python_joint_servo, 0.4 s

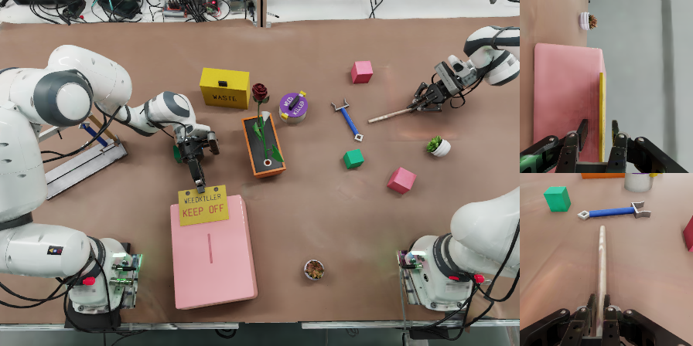R joints -28 45 10 -99 30 112 -144, 553 -563 16, -21 68 -70, 96 29 -1, 12. L joints -6 49 -20 -112 -35 83 66, 202 208 105, -95 -30 -1, -1 0 100, 34. Camera -77 22 1045, 34 0 -94, -1 -100 0
right.servo_j([-0.491, 0.785, 0.180, -1.719, 0.529, 1.954, -2.509])
right.gripper.move(0.012)
left.servo_j([-0.113, 0.856, -0.344, -1.953, -0.611, 1.448, 1.149])
left.gripper.move(0.034)

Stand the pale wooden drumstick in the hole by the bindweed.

right.gripper.move(0.000)
left.servo_j([-0.109, 0.851, -0.348, -1.958, -0.617, 1.450, 1.149])
